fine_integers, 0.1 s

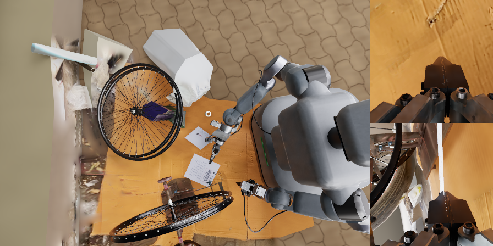R 337 6 112, 53 78 -34, -19 -28 -94, 2. L 205 150 94, 44 -27 -86, -52 -86 0, 0. Camera 484 -5 1532, -3 -17 -98, -98 19 0
33733,591,11160,-18477,5699,-4053,154,20453,15001,9352,27875,-7767,7766,0

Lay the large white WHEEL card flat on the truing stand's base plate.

34870,3728,11201,-18351,5839,-4154,0,20653,15498,9558,27982,-7587,7826,0
